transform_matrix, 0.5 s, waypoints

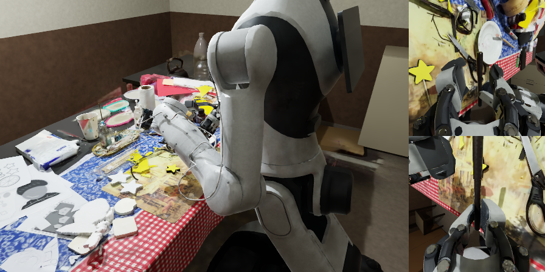R 266 11 104, 34 62 -71, 16 -78 -61, 9. L 333 51 138, 42 -66 -62, -8 -71 70, 33. Camera -258 823 659, 46 -75 -48, -85 -52 0
right matrix: 0.927 0.157 0.341 0.266 -0.097 -0.778 0.621 0.011 0.363 -0.608 -0.706 0.104; gripper: 0.009
left matrix: 0.904 -0.078 0.421 0.333 0.245 -0.712 -0.658 0.051 0.351 0.698 -0.624 0.138; gripper: 0.033

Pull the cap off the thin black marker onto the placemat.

right matrix: 0.927 0.154 0.341 0.266 -0.099 -0.778 0.621 0.012 0.360 -0.610 -0.706 0.103; gripper: 0.000
left matrix: 0.903 -0.075 0.424 0.340 0.249 -0.713 -0.655 0.026 0.351 0.697 -0.625 0.113; gripper: 0.028
